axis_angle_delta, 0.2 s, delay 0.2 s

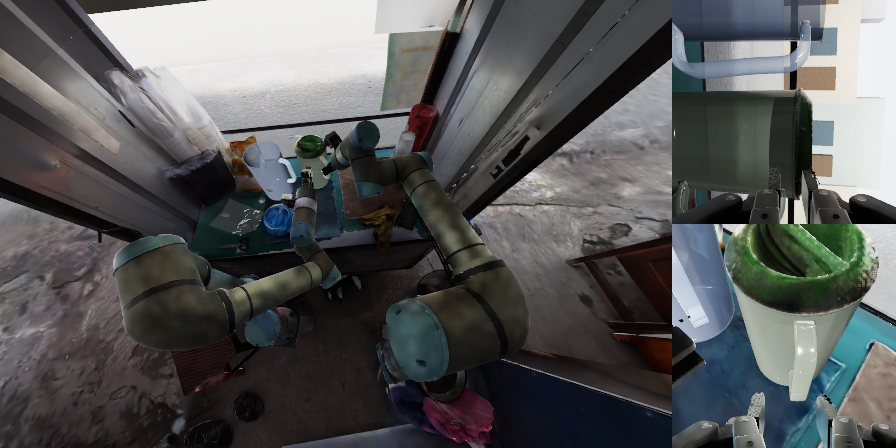R 608 123 1056, 38 42 -83, 74 -67 0, 40. L 573 203 1076, 98 12 -13, 13 2 99, 17. Camera 63 11 1654, 44 9 -89, 10 -99 -5

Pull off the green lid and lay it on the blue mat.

right position: -0.3 -0.2 0.1; rotation: 0.75 -0.66 0.02 28.2; gripper: 4.0
left position: 0.0 0.0 0.0; rotation: 0.37 0.89 -0.27 0.1; gripper: 1.8
